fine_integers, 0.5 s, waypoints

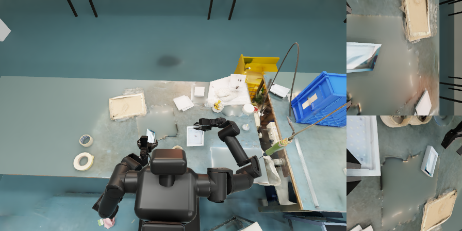R 449 -171 157, 14 70 -70, 96 8 27, 12. L 362 177 92, 85 -1 -53, -1 -100 0, 107. Camera -120 -34 1335, 49 2 -87, 4 -100 0
44901,-17103,15731,-16546,-20063,-9670,1210,36227,17667,9215,27468,-188,15196,10660

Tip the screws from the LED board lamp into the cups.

45560,-22325,10167,-18736,-15358,-9100,0,36230,17662,9216,27464,-184,15201,10622
